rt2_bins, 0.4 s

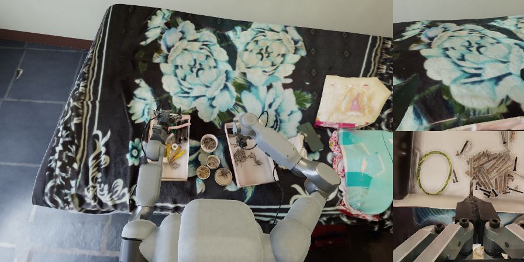R 488 -156 98, 0 1 -100, -95 -30 0, 4. L 661 215 190, 95 -14 -29, -15 -99 -1, 100. Camera 43 43 1329, 39 2 -92, 6 -100 0

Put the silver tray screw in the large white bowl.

0 134 164 128 128 128 152 255 128 128 128 128 128 128 0
